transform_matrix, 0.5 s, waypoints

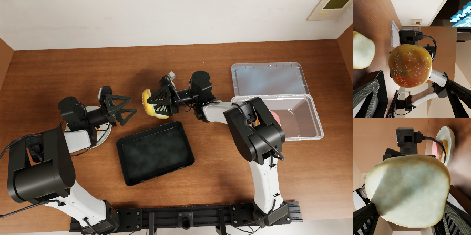R 369 101 149, -21 98 0, -1 0 -100, 78. L 370 174 152, 32 -95 0, 1 1 100, 92. Camera 67 26 789, 37 -1 -93, -5 -100 -1
right matrix: 0.978 -0.015 -0.210 0.369 0.210 -0.003 0.978 0.101 -0.015 -1.000 0.000 0.149; gripper: 0.078
left matrix: 0.946 0.011 0.323 0.370 0.323 0.005 -0.946 0.174 -0.012 1.000 0.001 0.152; gripper: 0.092

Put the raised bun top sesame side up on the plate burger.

right matrix: 0.978 -0.004 -0.210 0.369 0.210 -0.001 0.978 0.101 -0.004 -1.000 0.000 0.150
left matrix: 0.938 0.015 0.347 0.384 0.347 0.007 -0.938 0.145 -0.017 1.000 0.001 0.150; gripper: 0.093
